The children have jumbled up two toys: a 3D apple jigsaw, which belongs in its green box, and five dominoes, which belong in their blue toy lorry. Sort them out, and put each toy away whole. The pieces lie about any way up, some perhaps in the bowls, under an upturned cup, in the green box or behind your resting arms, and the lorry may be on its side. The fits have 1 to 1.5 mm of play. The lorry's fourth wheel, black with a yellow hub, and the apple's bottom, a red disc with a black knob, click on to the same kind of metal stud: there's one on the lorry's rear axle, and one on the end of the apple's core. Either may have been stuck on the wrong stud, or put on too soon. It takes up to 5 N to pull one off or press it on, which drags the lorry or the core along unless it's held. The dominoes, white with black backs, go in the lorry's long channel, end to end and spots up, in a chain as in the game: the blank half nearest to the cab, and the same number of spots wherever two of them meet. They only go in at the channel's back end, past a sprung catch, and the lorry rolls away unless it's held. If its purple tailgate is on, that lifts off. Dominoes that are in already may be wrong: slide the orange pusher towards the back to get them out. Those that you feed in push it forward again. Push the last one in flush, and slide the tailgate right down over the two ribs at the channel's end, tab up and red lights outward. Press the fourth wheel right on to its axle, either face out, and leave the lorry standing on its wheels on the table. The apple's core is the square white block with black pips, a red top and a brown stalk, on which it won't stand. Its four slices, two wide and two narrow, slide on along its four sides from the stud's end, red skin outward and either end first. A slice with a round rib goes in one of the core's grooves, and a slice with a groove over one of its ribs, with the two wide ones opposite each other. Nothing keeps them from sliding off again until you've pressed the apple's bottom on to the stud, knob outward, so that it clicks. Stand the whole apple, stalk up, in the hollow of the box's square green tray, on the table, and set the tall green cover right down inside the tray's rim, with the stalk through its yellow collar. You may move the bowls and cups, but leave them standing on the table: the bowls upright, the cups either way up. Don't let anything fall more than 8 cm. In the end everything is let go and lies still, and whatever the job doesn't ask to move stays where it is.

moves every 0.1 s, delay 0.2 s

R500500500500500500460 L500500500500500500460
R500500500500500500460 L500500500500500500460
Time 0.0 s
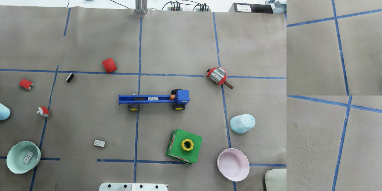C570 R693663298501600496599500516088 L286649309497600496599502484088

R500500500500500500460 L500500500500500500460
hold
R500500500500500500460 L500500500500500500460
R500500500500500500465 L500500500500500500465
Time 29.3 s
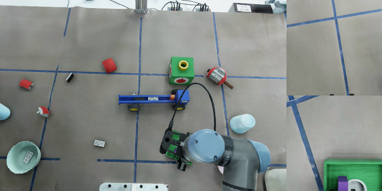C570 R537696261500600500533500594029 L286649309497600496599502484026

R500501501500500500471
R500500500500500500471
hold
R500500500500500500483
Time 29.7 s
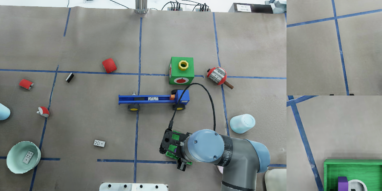C570 R537696261500600500533500594023 L286649309497600496599502484026

R500500500500500500485
R500500500500500500485
R500500500500500500485
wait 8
R501485501
R501470501
R507461507
R513457512
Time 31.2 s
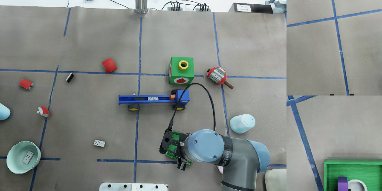C570 R537695261501600500533500594016 L286649309497600496599502484026

R524456521500499500490
R532456529
R527466525
R520476518
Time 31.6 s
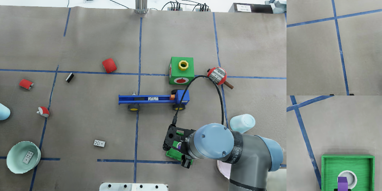C570 R539686264500600500533500594016 L286649309497600496599502484026

R512486511
R506492505
R503496503
R502498501
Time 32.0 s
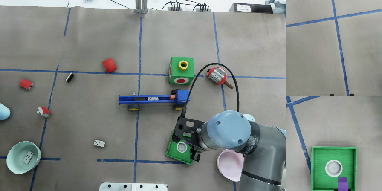C570 R545679268501600500533500595016 L286649309497600496599502484026

hold
hold
hold
hold
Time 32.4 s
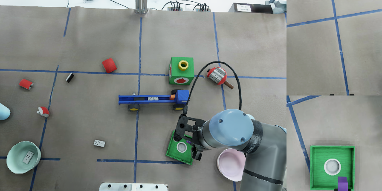C570 R546678269501600500533500595016 L286649309497600496599502484026

hold
R510511513500499500490
R537532541500498500490
R569552567500497500490
R565548561
R569544558
R549530539
